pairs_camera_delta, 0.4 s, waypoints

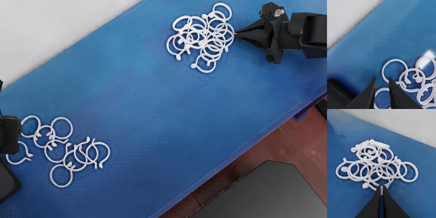R 164 -158 930, -85 -10 51, 26 -93 26, 3. L -302 40 873, 13 -8 99, 99 8 -12, 20. Base. Camera 885, 0 -26 -97

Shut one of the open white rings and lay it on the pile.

R: position x=+0 y=+0 z=+0 rotation rx=-0.3 ry=-0.4 rz=-0.3 grip=-3 | L: position x=+0 y=-3 z=+2 rotation rx=+0.0 ry=+0.0 rz=-0.2 grip=+1 | base forward=+0 left=+0 turn_left=+0.0
